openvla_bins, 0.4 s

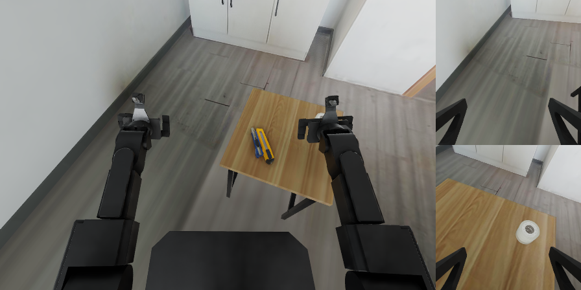R 328 -78 634, 15 -46 87, 98 -4 -19, 99. L -225 -90 642, -6 -49 87, 100 3 9, 99. Base. Camera 628, -2 -50 -87

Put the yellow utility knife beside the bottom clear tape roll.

122 142 133 104 127 129 253 128 128 128 128 128 128 253 128 128 128
